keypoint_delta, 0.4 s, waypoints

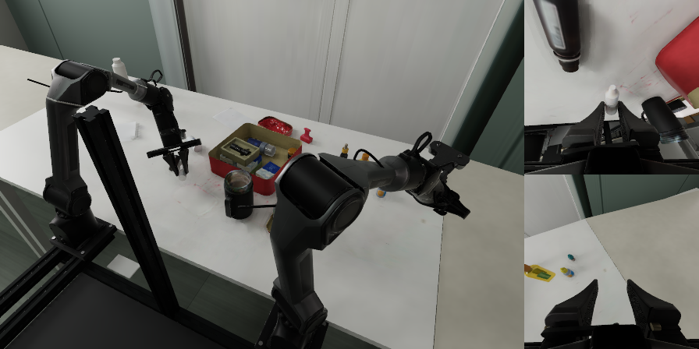R 395 529 512, 58 71 41, 58 0 -82, 49. L -245 650 743, 25 84 -48, 97 -21 14, 22. Camera 703, 0 67 74, 100 0 0

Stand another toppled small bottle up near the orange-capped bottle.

R500500500497500504502500496 L500491502478506499520497506
